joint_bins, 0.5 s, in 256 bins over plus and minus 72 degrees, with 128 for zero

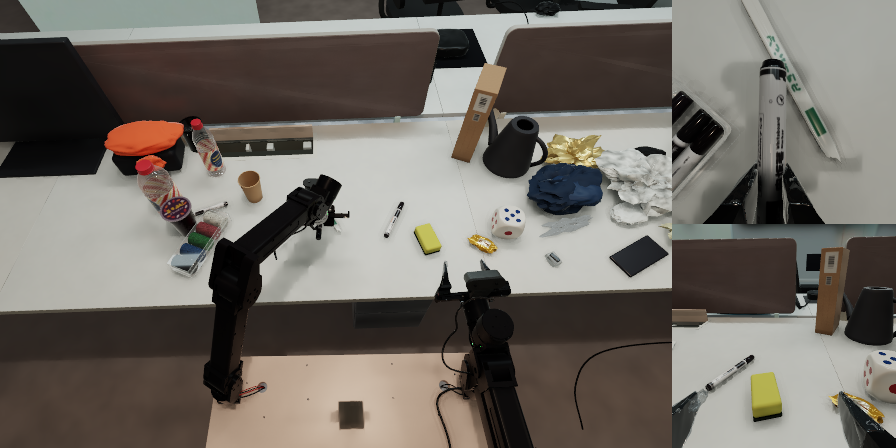R joints 3 0 -1 3 -1 0, 245 -285 161, 100 6 0, 6 -100 0, 88. L joints -31 122 102 -45 -14 -24, 455 74 74, 46 -1 -89, -5 -100 -2, 16. Camera -145 14 969, 54 1 -84, -1 -100 -2

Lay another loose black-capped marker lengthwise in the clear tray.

128 128 128 128 128 128 255 164 106 98 133 172 206 0
